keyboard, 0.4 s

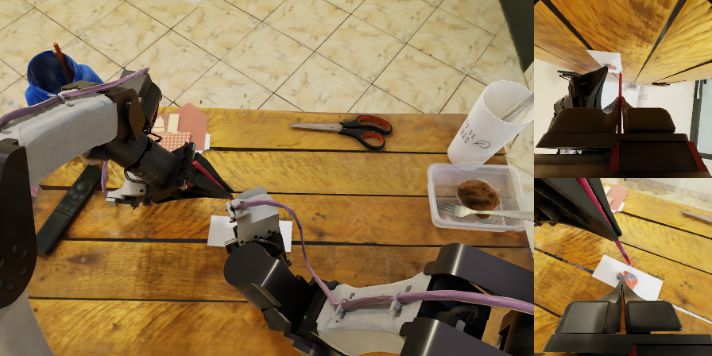R -23 676 249, -33 44 84, 93 -1 37, 0. L -63 619 301, 63 76 -15, 10 12 99, 6. Camera 698, 1 88 47, 100 -1 0

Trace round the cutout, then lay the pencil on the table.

L> a6 k1 q1 x6
